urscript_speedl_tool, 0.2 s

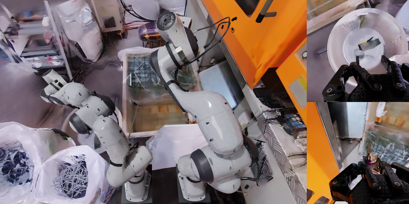R 157 559 682, 36 78 51, -86 49 -15, 27. L -585 1037 665, 24 97 -8, -33 0 -94, 59. Camera 1520, -2 83 55, 100 3 0

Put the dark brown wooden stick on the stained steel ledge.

speedl(in_tool([0.474, -0.374, -0.299, 0.14, 0.33, 0.85]), a=5) # right
rq_move(254) # right
speedl(in_tool([0.000, 0.000, 0.000, 0.00, 0.00, 0.00]), a=5) # left
rq_move(83) # left
